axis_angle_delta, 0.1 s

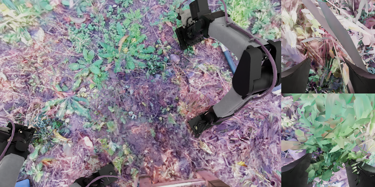R 377 -383 217, 32 1 -95, 1 -100 -1, 57. L 338 507 202, 49 44 -75, 67 -74 0, 54. Camera 145 -12 940, 16 -7 -99, -46 -89 -1

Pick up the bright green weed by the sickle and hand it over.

right gripper: 1.5
left position: -0.1 0.1 -0.1; rotation: -0.02 1.00 0.02 0.1; gripper: 7.8
